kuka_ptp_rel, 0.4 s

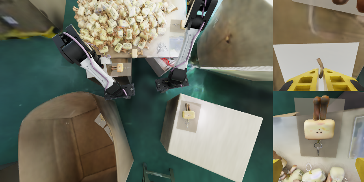R joints -25 157 145 -75 -1 79, 477 -401 132, 5 -1 -100, -97 24 -5, 94. L joints 27 120 49 -20 -2 115, 251 314 36, -3 2 -100, -100 -4 3, 5. Camera -115 23 866, 14 5 -99, -16 -98 -8

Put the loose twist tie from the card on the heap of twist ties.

R: GRIP(94.4)
L: PTP_REL {A1 -0.19, A2 0.00, A3 -0.08, A4 0.20, A5 -0.13, A6 -0.17}
L: GRIP(0.0)
